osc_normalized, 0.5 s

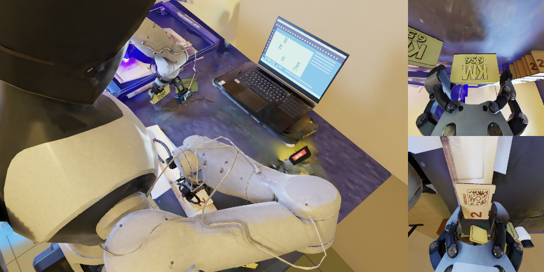R 223 -74 66, 0 1 -100, 99 -13 0, 61. L 390 400 78, -7 40 -91, -98 -18 0, 112. Camera 6 -379 915, 37 46 -81, 78 -63 0

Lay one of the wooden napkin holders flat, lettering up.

[0.001, -0.001, 0.002, 0.000, 0.002, 0.000, 0.24, 0.000, 0.002, 0.057, 0.000, 0.000, 0.000, -0.62]
